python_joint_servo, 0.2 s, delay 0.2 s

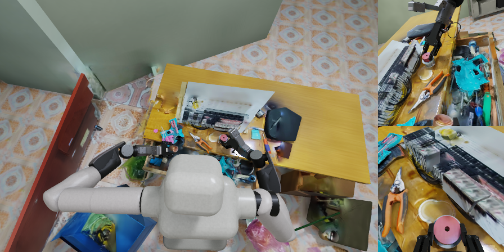R joints -27 32 4 -122 10 35 32, 368 -167 167, 61 51 -61, 64 -77 0, 42. L joints 1 85 39 -118 -26 -17 -29, 285 130 222, 21 -83 -52, -95 -5 -31, 38. Camera -24 19 1289, 39 2 -92, 2 -100 -2
right.servo_j([-0.476, 0.552, 0.062, -2.128, 0.176, 0.604, 0.565])
right.gripper.move(0.042)
left.servo_j([0.016, 1.482, 0.686, -2.067, -0.457, -0.296, -0.504])
left.gripper.move(0.038)

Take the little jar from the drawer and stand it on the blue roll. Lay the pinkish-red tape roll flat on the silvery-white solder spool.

right.servo_j([-0.470, 0.551, 0.055, -2.126, 0.175, 0.603, 0.562])
right.gripper.move(0.055)
left.servo_j([0.047, 1.284, 0.699, -1.924, -0.801, -0.350, -0.439])
left.gripper.move(0.019)
